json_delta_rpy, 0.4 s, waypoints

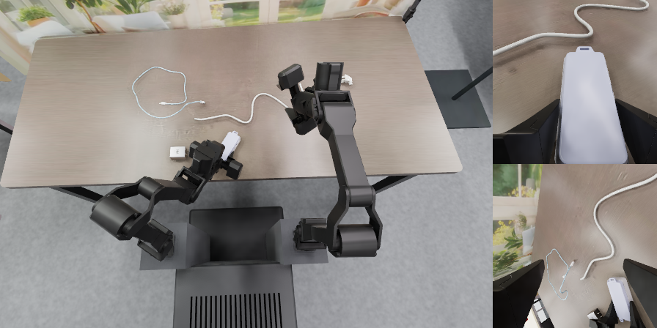R 392 -159 212, 64 40 -66, -54 -37 -76, 76. L 311 27 20, 73 -42 -54, -49 -87 1, 46. Camera -34 -29 837, 34 -2 -94, -3 -100 1

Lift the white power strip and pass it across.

{"right": {"position": {"x": -0.1, "y": 0.2, "z": -0.1}, "rotation": {"roll": 0.1, "pitch": 0.3, "yaw": -0.3}}, "left": {"position": {"x": -0.2, "y": 0.8, "z": 56.4}, "rotation": {"roll": -19.6, "pitch": 6.6, "yaw": 6.2}, "grip": 0.38}}
